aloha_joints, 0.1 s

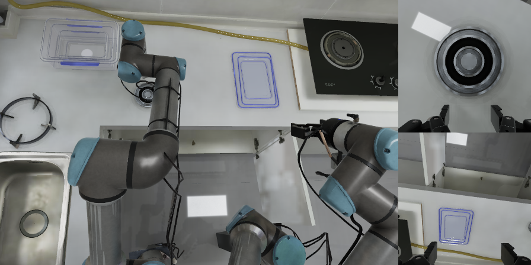R joints 44 -128 111 -95 -70 -42, 369 -279 417, 48 -1 -88, 0 100 -1, 88. L joints 78 -45 67 -112 -90 -31, 772 186 51, -1 -1 -100, -32 95 0, 60. Camera 165 177 1151, 28 -17 -94, -16 -98 13
[1.355, -0.787, 1.177, -1.958, -1.578, -0.534, 0.68, 0.766, -2.230, 1.938, -1.650, -1.224, -0.733, 1.00]

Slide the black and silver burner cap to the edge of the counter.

[1.354, -0.777, 1.191, -1.983, -1.578, -0.535, 0.68, 0.816, -2.246, 2.004, -1.724, -1.219, -0.627, 0.60]
